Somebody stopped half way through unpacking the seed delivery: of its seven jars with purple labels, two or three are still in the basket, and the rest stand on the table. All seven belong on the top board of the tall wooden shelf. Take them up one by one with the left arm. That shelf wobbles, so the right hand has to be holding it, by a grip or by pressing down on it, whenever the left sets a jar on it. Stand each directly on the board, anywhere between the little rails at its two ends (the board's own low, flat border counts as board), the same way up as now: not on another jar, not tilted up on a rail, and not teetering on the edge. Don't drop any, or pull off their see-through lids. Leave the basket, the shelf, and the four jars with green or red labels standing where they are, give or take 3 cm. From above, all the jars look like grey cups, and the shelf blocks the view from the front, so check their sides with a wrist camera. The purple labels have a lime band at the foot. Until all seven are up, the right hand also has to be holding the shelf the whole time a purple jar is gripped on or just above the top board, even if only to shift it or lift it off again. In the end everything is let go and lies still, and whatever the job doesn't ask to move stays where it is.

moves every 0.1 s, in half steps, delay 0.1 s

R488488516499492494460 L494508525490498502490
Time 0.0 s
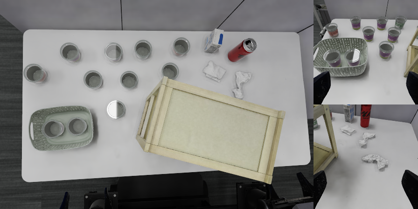C582 R626678205493547588599491513100 L472672200492551586600500509100

R478476534497484488460 L490514551482496504490
R459454566497474484475 L480528597472494506494
R449432591502466484495 L469536632468492508500
R441424608506462493500 L466542653472494506500
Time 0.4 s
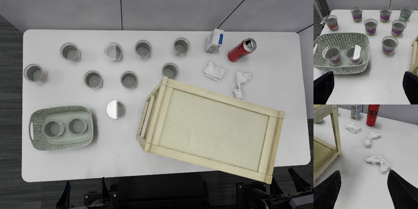C582 R621675211487552584596486523061 L470676209490562578599502511090

R439426615507460501500 L462542659480496504500
R439434619508458512500 L461538662491496504500
R438440622508456518500 L462534666
R437454614509448525500 L462536666506496499500
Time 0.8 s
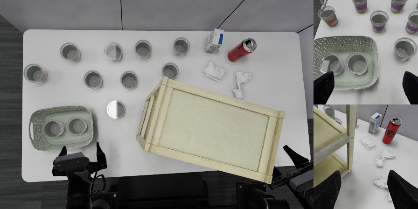C582 R610665231465551578587488547061 L464687237487574566599507512090

R434470602508444527500 L462536666512494497500
R448488569505450522500 L460538665516494497500
R459494545507460516500 L460538665520494496500
R476496520505476511500 L459538663525492498500
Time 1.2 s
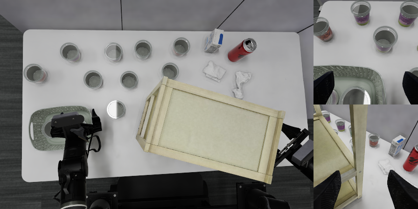C582 R602663245441545567574497567061 L459695260486573566599505515090

R486492508505488506500 L459538663530490498500
R495492504503494503500 L456538662533490501500
R497494503 L454536663536488502500
R499494503 L458532650538488503500
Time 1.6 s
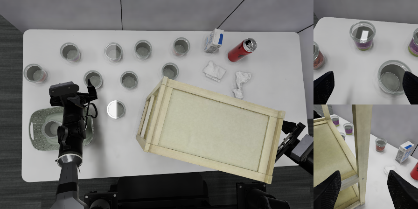C582 R600663246435542564570498572061 L452707289484563576598501520090

R499494503 L459528639539490504500
R499494503 L468516606533492505500
R499494503 L476506579528494505500
R499494503 L487496545519496503500
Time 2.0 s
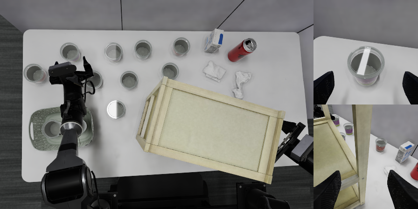C582 R600663246435542564570498572061 L447713306479552583597500524090

R496494502 L493488523513496501500
R498496501 L497486512509498500500
L496486511507498501500
L495488509506498499500
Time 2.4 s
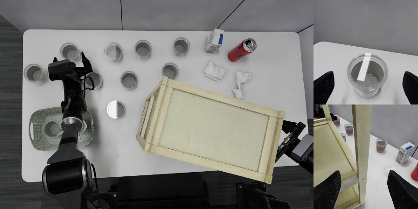C582 R600663246435541564569499572061 L446714309478548585597500525090

L497488508
L497488508
L497488508
L497490508
L499488507
L499488507
L497488508
L497488508
L499488507
R488506512 L496500520
R475510522498498501500 L492510532
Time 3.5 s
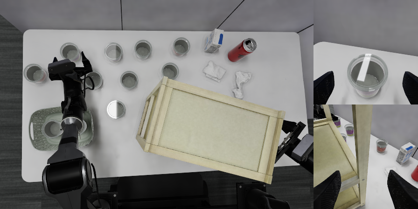C582 R600663246434541563569499573061 L445714310478547585597500526090

R465518533 L489522540505498502500
R464522542 L488528542505498502500
R469522538501504497500 L489524540507498501500
R473520532500504496500 L489518535507498501500
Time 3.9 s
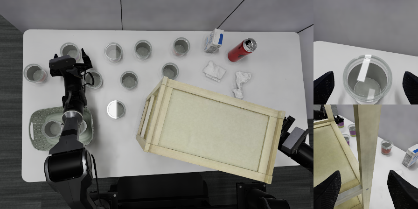C582 R593666251432542561567501574061 L444721315477547585597500526090

R482514523 L491508528507498501500
R488510516 L492500521507498501500
R496504511 L494492516507500501495
R499502507 L496488511507500501495
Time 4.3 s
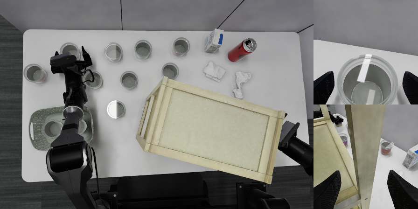C582 R591668254433543561568501574061 L443723318477547585597500526089

R500500504 L498488510507500501492
R502500504 L500488509505500502492
R502500504 L499488507504500500492
R502500504 L499488507504500500492
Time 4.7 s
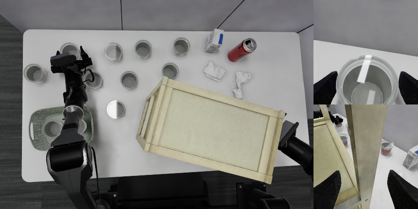C582 R590668254433543561567501574061 L443723318477546586596500526076

R502500504 L499488507504500500492
R502500504 L499488507504500500492
R502500504 L499488507504500500492
R502500504 L499488507504500500492
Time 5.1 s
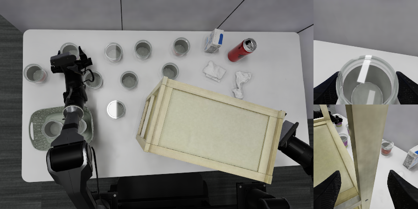C582 R590668254433543561567501574061 L443723318477546586596500526066

R502500504 L499488507504500500492
L499488507504500500492
L499490507504500500495
L498492505503500501506
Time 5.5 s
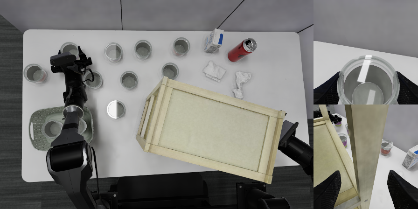C582 R590668254434543561568500573061 L443723319477546586596499526064

L499494503
L499496503
L498474501
L498448501
L505400496502502499500
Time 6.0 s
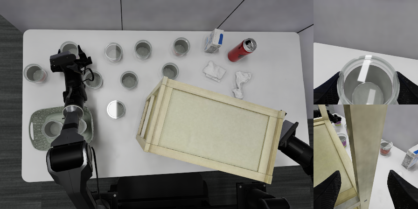C582 R590668255434543562568500573061 L443722319477545586597499526064

L509360491502504499500
R500500500500500500495 L525340482499508498500
R500500500500500500495 L540338471496512500500
R502500499500500500492 L556346459492514501500
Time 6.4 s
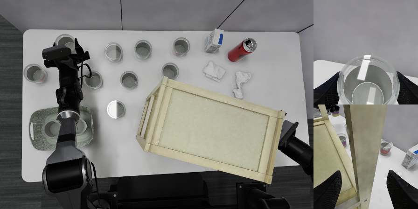C582 R590668255434543562568500573056 L446697317480545587597497523064

R500500500500500500492 L567352453490516502500
R500500500500500500492 L582358448492518501500
R503500501500500500492 L586364442494514501500
R502500499500500500492 L588368437496514500500
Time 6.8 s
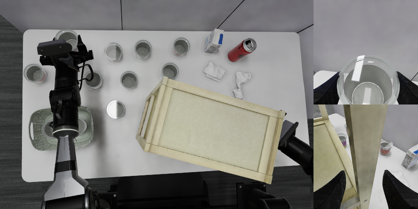C582 R590668255434543562568500573046 L455675311487548587599499515064

R500500500500500500492 L588370432496512500500
R500500500500500500492 L588372428498512501500
R503500501500500500492 L589374425500512500500
R503500501500502500492 L588376421503514501500
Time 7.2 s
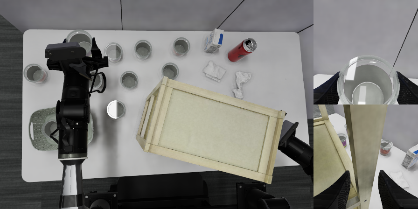C582 R590668255434543562568500573034 L470652302493548587600500508064

R500500500500500500492 L589380419503516501500
R500502500500500500492 L591384415505518502500
R502502499500500500492 L593388415505520502500
R503502501500500500492 L598394410507524501500
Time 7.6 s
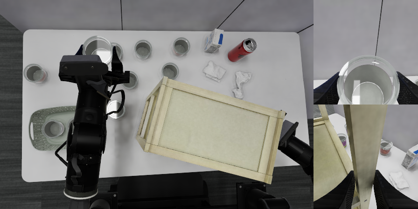C582 R590668255434543562568500573022 L486631290502545589600500498064

R503502501500500500492 L602400409508528503500
R500502500500500500495 L609414405507534501500
R500502500500500500495 L615424405505538502500
R500502500500500500506 L625448403500544500500
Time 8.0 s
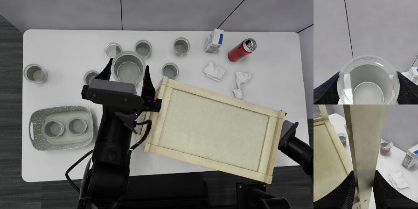C582 R590668255434543562568500573021 L504614276517540590598501481064

L631466402496548502500
L636486402492552501500
L640496400490556502500
L644506401490556502500
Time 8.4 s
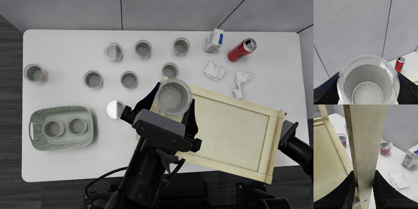C582 R590668255434543562568500573021 L526607260541540582590501455064

L648516401489556505500
L641524409492552506500
L630526413494548507500
L599520432496538506500
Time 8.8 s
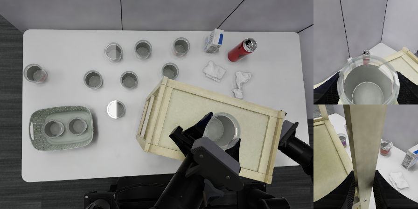C582 R590668255434543562568500573021 L552609243564544563570499429064

L575514447498530505500
L543510468499518503500
L521508479499510503500
L510506489
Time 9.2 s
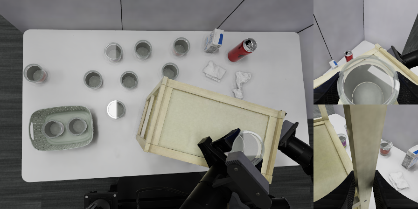C582 R590668255434543562568500573021 L560610238570545555562500421064

L508506492
L506506495
L506506495
L506506495
L506506495
L506506495
L506504495
L505504496
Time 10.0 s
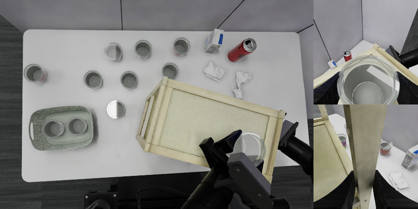C582 R590668255434543562568500573021 L561611237570546554561500421064

L503502497
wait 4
L515496509
L530490519501500497500
L546490530
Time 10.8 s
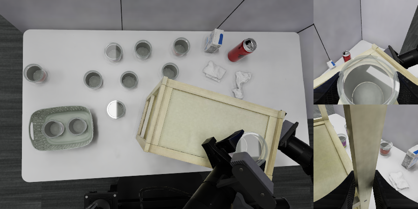C582 R590668255434543562568500573021 L563610237571546554560500420064

L556494536503500497500
L560500541
L560504541503500497500
L557514540
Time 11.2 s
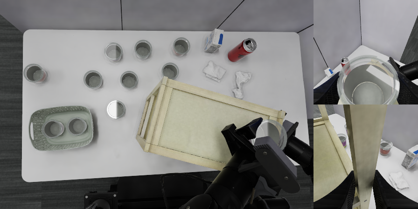C582 R590668255434543562568500573021 L573609244572544554560500420064

L555520539
L543526533
L535530528498500501500
L522528521496500502500
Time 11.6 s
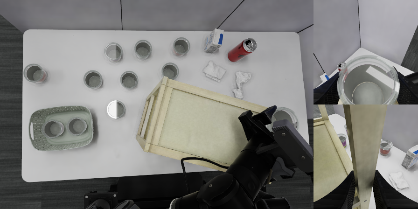C582 R590668255434543562568500573021 L582614250572544554560500420064

L514522518498498501500
L504516514
L500512511498498501500
L496504511500498500516
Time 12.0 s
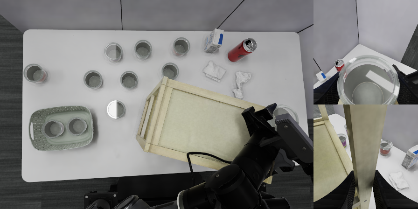C582 R590668255434543562568500573021 L586619251572546552559499419064

L492500508500498500516
L494500507500498500509
L494500507
L494500507
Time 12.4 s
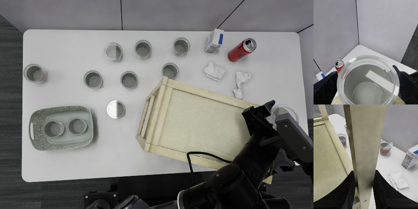C582 R590668255434543562568500573021 L586619251572546552559499419078

L494502507
L478486495
L463470481
L428452475484496483500
L399442475466494467500
L370454503462480464500
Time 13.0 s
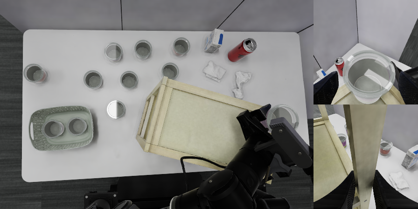C582 R590668255434543562568500573021 L580616248573547550559494420078

L356466527467468466500
L353486548477456473500
L351500560482450480500
L352510566486444478505
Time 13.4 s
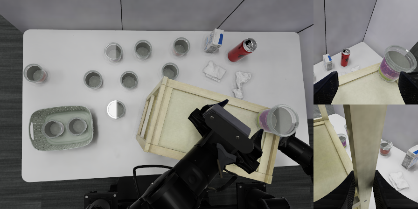C582 R590668255434543562568500573021 L552612254568545558572469438078

L352516566487440475505
L359526567483436468500
L364534567481432462500
L378546565479434453500
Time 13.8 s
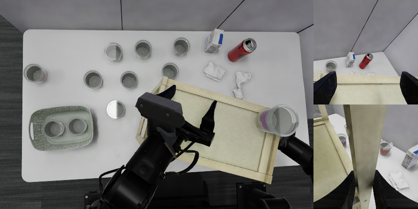C582 R590668255434543562568500573021 L532616264554543572582454466083

L392554562476436447500
L403570558477440443500
L409584556478444442500
L418604552485454461500
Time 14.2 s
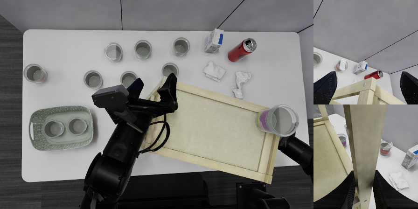C582 R590668255434543562568500573021 L515628274537543582572430505083

L429618547490464478500
L441630539495480504500
L449638538499490522500
L456648535504502542500
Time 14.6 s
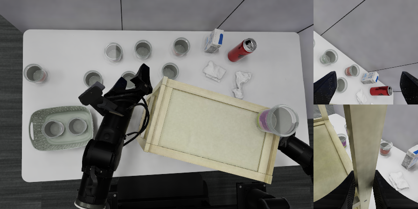C582 R590668255434543562568500573021 L503649281525547585562425523083

L464652532507510554500
L469654525510520566500
L475654522510528572500
L485654515512536576500
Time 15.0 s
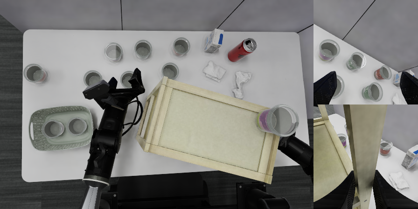C582 R590668255434543562568500573021 L498676285517552583582445518083

L493652510512540576500
L505640502514542570500
L513628499513540560500
L516592497512532543500
